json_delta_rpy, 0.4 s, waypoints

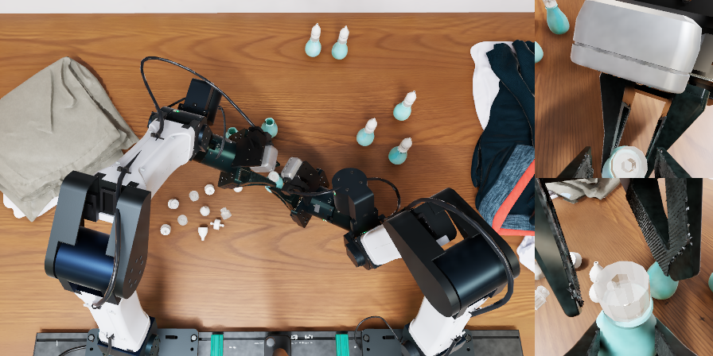R 306 7 69, 48 80 -36, 86 -52 -1, 26. L 310 16 118, -14 -83 -55, -98 18 -2, 38. Camera 24 30 908, 33 -1 -94, 0 -100 1

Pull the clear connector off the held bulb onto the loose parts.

{"right": {"position": {"x": 0.4, "y": -0.1, "z": 0.6}, "rotation": {"roll": 0.1, "pitch": 0.0, "yaw": 0.3}, "grip": 0.17}, "left": {"position": {"x": -0.9, "y": -0.4, "z": 0.0}, "rotation": {"roll": 0.0, "pitch": -0.1, "yaw": 0.0}, "grip": 0.10}}
